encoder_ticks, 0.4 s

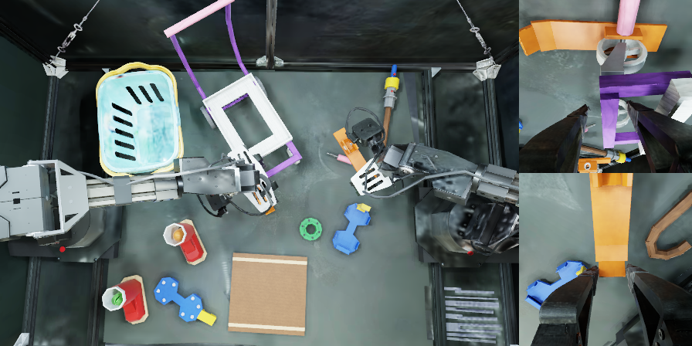R joints -28 -12 45 1 56 32, 108 -249 89, 0 1 -100, 51 -86 0, 26. L joints 11 19 13 10 39 152, 114 2 78, 16 -30 -94, 85 52 -2, 35. Camera 3 7 866, 15 2 -99, 1 -100 -1
1728,1907,2560,2054,2686,2416,26,2178,2265,2191,2157,2497,3782,35

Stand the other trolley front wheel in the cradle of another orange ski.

1728,1907,2560,2054,2686,2416,0,2178,2265,2194,2157,2496,3780,0
